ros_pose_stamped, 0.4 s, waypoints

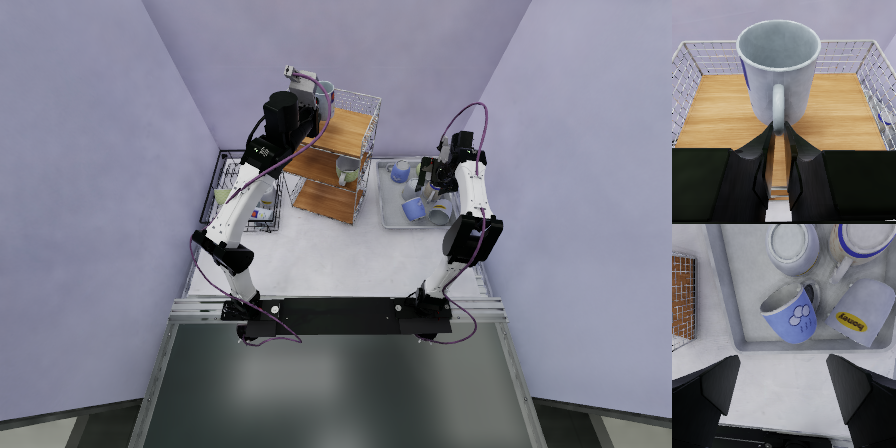R 401 -356 209, 48 11 -87, -11 -98 -18, 91. L 439 47 500, 93 -37 -9, -37 -93 -2, 8. Camera -181 -1 956, 50 0 -87, -1 -100 -1
right_pose: {position: {x: 0.4006, y: -0.3557, z: 0.2087}, orientation: {x: -0.965, y: 0.075, z: -0.240, w: 0.074}}
right_gripper: {position: 0.0908}
left_pose: {position: {x: 0.4390, y: 0.0470, z: 0.5000}, orientation: {x: 0.724, y: -0.145, z: 0.664, w: 0.122}}
left_gripper: {position: 0.0080}

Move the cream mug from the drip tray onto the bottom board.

right_pose: {position: {x: 0.4779, y: -0.4173, z: 0.1566}, orientation: {x: -0.926, y: 0.322, z: -0.192, w: -0.046}}
right_gripper: {position: 0.0914}
left_pose: {position: {x: 0.4428, y: 0.0487, z: 0.4937}, orientation: {x: 0.730, y: -0.144, z: 0.656, w: 0.123}}
left_gripper: {position: 0.0000}
